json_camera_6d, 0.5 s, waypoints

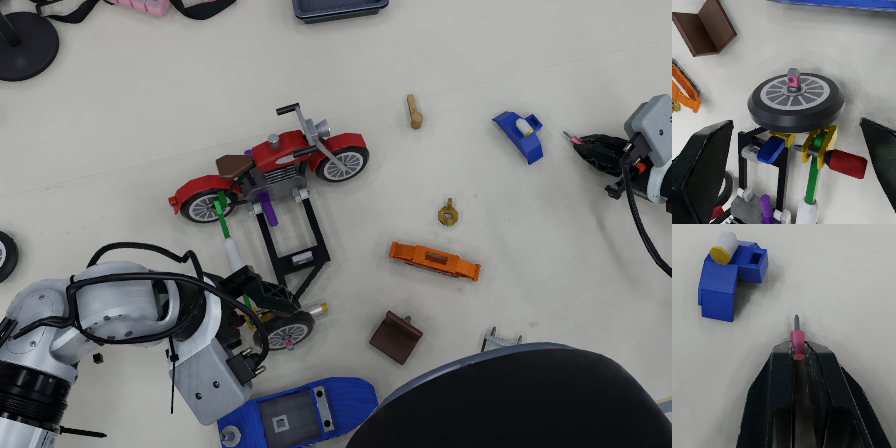R 285 -89 751, -62 -39 68, 70 -67 25, 7. L -71 96 629, 53 24 81, -78 50 37, 74. Camera 684, 0 -34 -94
{"right": {"position": [0.285, -0.089, 0.751], "rotation": [-0.358, -0.625, -0.694, 0.696, -0.674, 0.247], "gripper": 0.007}, "left": {"position": [-0.071, 0.096, 0.629], "rotation": [0.317, 0.835, -0.451, -0.785, 0.498, 0.369], "gripper": 0.074}}

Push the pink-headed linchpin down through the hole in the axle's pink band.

{"right": {"position": [0.286, -0.095, 0.731], "rotation": [-0.363, -0.622, -0.694, 0.692, -0.678, 0.246], "gripper": 0.000}, "left": {"position": [-0.074, 0.099, 0.622], "rotation": [0.333, 0.823, -0.460, -0.771, 0.518, 0.370], "gripper": 0.074}}
